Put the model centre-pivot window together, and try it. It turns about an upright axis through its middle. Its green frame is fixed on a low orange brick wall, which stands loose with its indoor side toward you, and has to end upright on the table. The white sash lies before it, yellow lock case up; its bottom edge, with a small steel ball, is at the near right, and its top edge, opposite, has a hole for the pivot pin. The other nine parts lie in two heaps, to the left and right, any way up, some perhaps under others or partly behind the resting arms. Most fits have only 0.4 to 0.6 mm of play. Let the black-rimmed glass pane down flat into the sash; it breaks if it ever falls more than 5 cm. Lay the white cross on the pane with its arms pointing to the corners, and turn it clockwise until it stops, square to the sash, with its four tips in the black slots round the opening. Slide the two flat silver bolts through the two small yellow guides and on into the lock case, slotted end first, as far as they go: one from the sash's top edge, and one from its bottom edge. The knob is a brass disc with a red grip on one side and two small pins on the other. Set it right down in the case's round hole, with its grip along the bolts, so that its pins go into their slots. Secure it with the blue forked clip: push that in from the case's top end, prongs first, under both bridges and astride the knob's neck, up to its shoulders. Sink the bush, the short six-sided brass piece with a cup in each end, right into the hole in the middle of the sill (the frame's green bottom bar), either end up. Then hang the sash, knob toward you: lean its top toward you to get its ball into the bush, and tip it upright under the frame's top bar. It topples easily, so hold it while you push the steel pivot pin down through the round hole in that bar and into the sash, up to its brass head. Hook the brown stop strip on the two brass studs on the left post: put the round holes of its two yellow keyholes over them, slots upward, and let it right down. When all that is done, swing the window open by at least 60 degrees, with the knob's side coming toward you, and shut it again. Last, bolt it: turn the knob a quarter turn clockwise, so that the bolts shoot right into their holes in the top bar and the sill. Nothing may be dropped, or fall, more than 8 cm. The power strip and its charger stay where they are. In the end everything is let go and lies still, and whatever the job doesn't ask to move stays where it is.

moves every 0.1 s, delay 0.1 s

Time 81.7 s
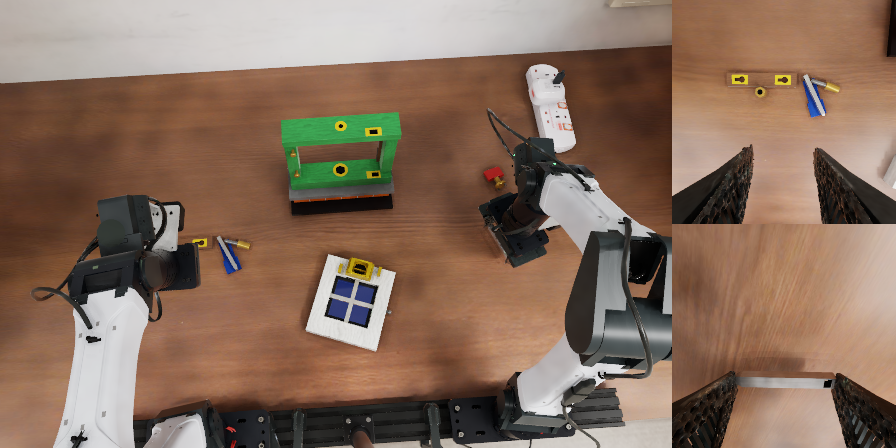C569 R578720326499600499544500410076 L435694308498594535600500507048

R499499504502468500490
R498499504502468499490
R498498505502468499490
R498498506502468500490
R498498506502468500490
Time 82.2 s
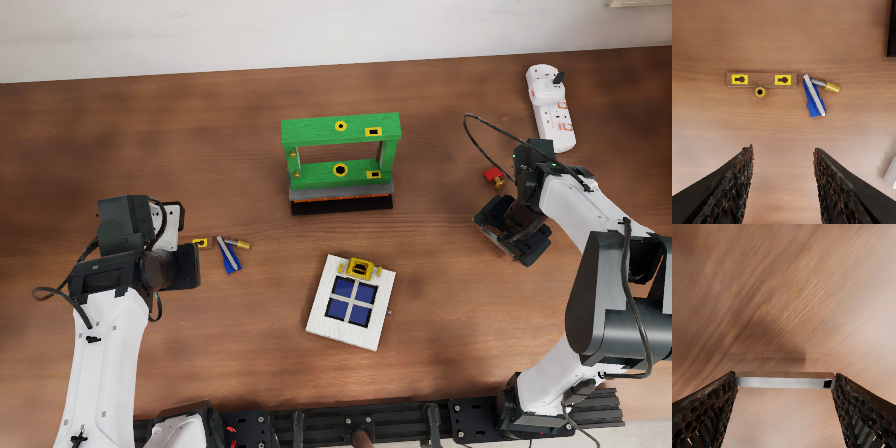C569 R578721326499600499572500431076 L435694308498594535600500507048

R498498506502468500490
R498499506502468499490
R498499506502468499490
R498499506502468500490
R499499506502468500490
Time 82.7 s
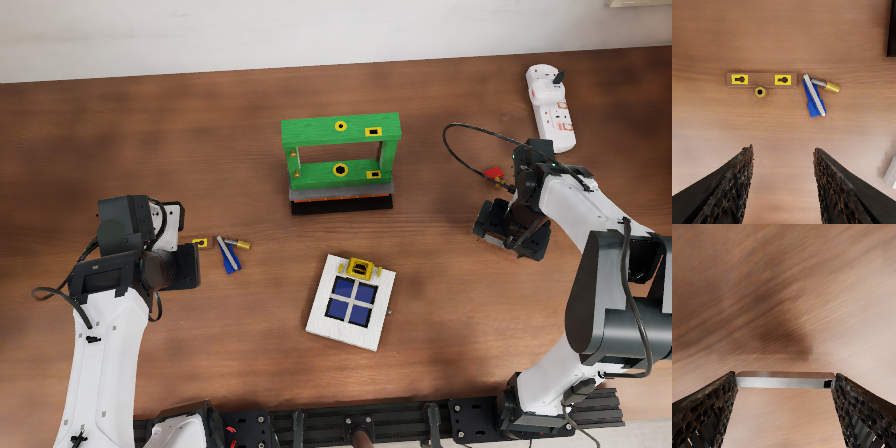C569 R578721326499600499590500457076 L435694308498594535600500507048

R498499507502468500490
R498499507503468500490
R498498507503468500490
R497498507503468500490
R497498506502468500490
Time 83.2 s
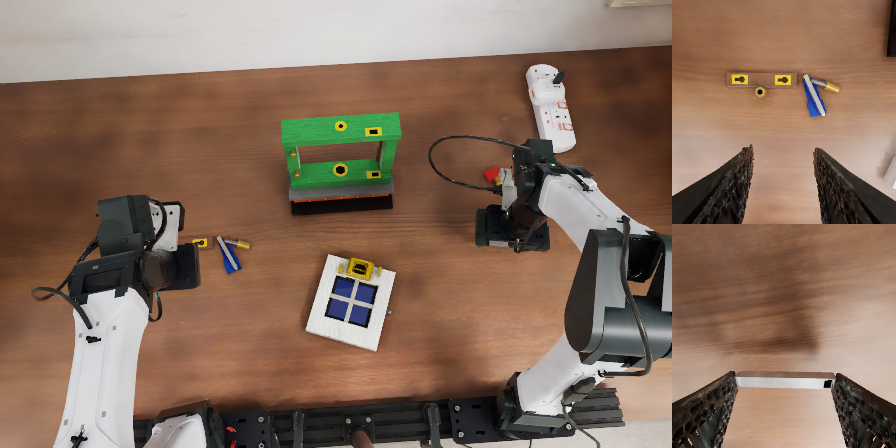C569 R578722327500600499600500494076 L435694308498594535600500507048

R497498506502468500490
R497498506502468500490
R498498506502468500490
R498499506502468500490
R497499506502468500490
